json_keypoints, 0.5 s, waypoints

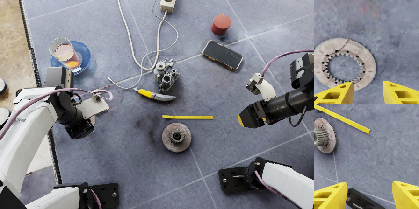R 170 -246 111, -1 47 -88, 25 -86 -45, 49. L 222 252 51, 0 0 -100, -86 -50 0, 32. Camera 59 34 694, 30 -4 -95, -12 -99 0
{"right": {"points": [170.8, -302.1, 217.5, 161.5, -216.6, 126.9, 178.9, -275.8, 95.6]}, "left": {"points": [222.5, 251.9, 171.2, 199.7, 238.8, 51.3, 244.6, 265.0, 51.2]}}

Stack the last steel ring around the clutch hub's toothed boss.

{"right": {"points": [171.2, -302.4, 217.5, 161.6, -217.3, 126.7, 178.8, -275.9, 95.8]}, "left": {"points": [224.2, 254.2, 166.2, 201.5, 241.5, 46.4, 245.5, 266.2, 46.1]}}
